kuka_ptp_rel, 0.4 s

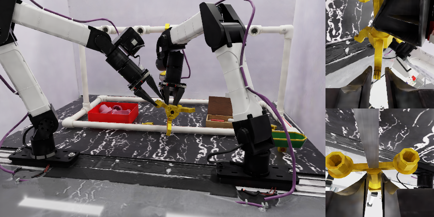R joints 41 117 98 -85 -19 23, 187 -53 129, -36 9 -93, 25 -95 -19, 20. L joints -56 73 52 -27 15 -80, 123 -21 176, 14 -69 -71, 24 -67 70, 24. Camera -589 -155 383, 94 15 -31, 16 -99 0

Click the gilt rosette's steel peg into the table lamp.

R: PTP_REL {A1 -0.14, A2 -0.10, A3 -0.02, A4 0.06, A5 -0.42, A6 -0.10}
R: GRIP(5.8)
L: PTP_REL {A1 2.89, A2 -5.06, A3 3.87, A4 -12.36, A5 0.09, A6 7.62}
L: GRIP(42.2)
